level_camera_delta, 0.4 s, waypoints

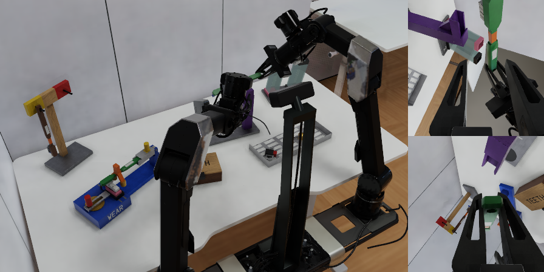R 166 680 1101, -64 75 20, 44 56 -70, 16. L 71 678 986, 7 34 94, -13 -93 35, 38. Camera 922, -1 65 76, 100 1 0

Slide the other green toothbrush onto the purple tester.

R488512473485504499484 L501502501500500501501
